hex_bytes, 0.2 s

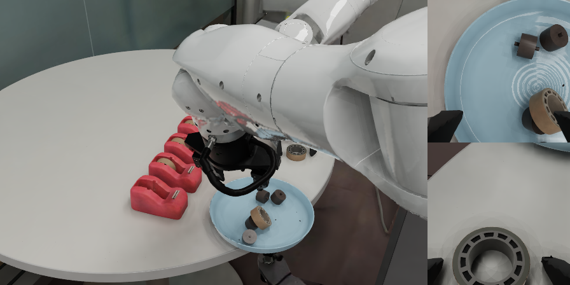R 175 553 769, -2 65 -76, -100 0 3, 58. L 41 471 565, 14 93 34, 91 1 -41, 56. Camera 562, 0 57 82, 100 0 0

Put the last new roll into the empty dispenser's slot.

80080080080080080033781985C7EB76A75E9A23BF
